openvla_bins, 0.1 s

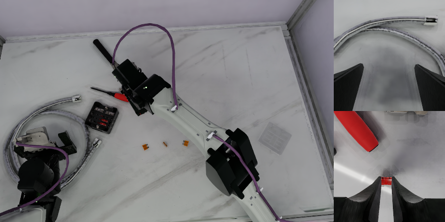R -85 -15 791, -25 -1 97, 83 -52 20, 18. L -364 82 729, -31 -77 56, 95 -25 19, 84. Camera 763, 1 -35 -94

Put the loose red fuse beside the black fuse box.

128 128 128 128 128 128 32 128 128 128 128 128 128 255
